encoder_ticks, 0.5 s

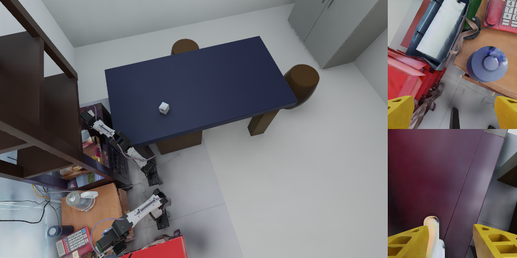R joints -52 120 109 -47 10 12, 301 -590 173, 20 -52 -83, -93 -38 2, 40. L joints 25 70 92 -81 0 0, 231 258 319, 46 22 -86, 42 -91 0, 70. Camera -202 286 1568, -12 -40 -91, -96 29 0
1452,3409,3288,1517,2157,2186,40,2333,2839,3090,1122,2049,2049,70

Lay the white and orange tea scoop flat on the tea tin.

1457,3428,3303,1505,2150,2201,40,2333,2842,3090,1121,2050,2049,71
